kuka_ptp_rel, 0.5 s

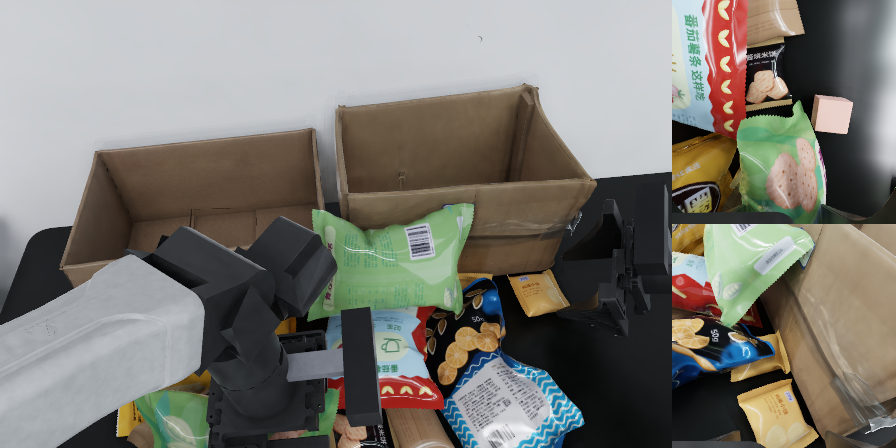R joints -3 95 41 4 -54 -61, 356 -202 50, 41 80 -44, 91 -33 26, 74. L joints -38 78 56 -61 4 53, 185 186 93, 5 -12 -99, -100 2 -5, 63. Camera -50 87 623, 69 -1 -73, -6 -100 -4

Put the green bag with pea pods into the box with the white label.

R: PTP_REL {A1 1.35, A2 2.95, A3 1.85, A4 0.72, A5 -0.27, A6 -0.01}
R: GRIP(73.6)
L: GRIP(57.8)
